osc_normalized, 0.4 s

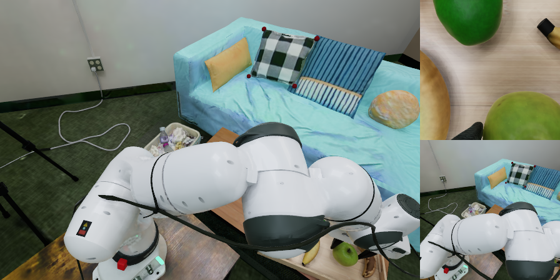R 464 -509 56, 1 1 -100, 33 -95 -1, 76. Camera -72 -304 889, 55 44 -71, 65 -76 3

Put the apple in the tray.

[-0.023, 0.024, -0.033, 0.000, 0.000, 0.000, -0.65]
